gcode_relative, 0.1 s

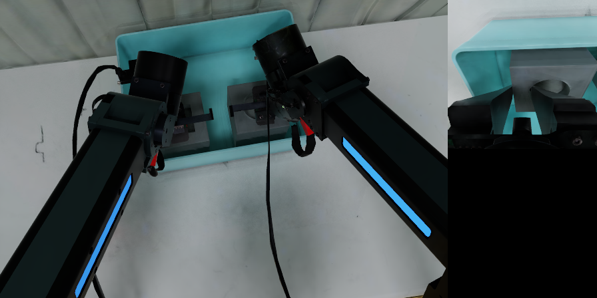R 526 -84 95, 34 1 -94, -3 100 0, 24. L 506 120 103, 35 6 -94, -8 100 3, 20. Camera 264 38 760, 28 -3 -96, -11 -99 0

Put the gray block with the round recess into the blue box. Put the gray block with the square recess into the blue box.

T1 G91 G1 X-0.1 Y-0.1 Z-3.0 A0.0 B0.0 C0.0 S0.0
T2 G91 G1 X0.6 Y-0.2 Z-6.1 A0.0 B0.0 C0.0 S0.0
